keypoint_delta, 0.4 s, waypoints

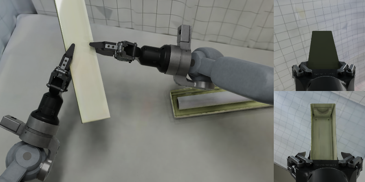R -112 708 423, -98 -16 10, -11 91 41, 102. L -151 706 418, 37 -34 86, 11 -91 -41, 85. Camera 990, 0 92 40, 100 0 0

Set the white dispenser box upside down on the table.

R529503505499505502501497499 L485519499510576534492501489
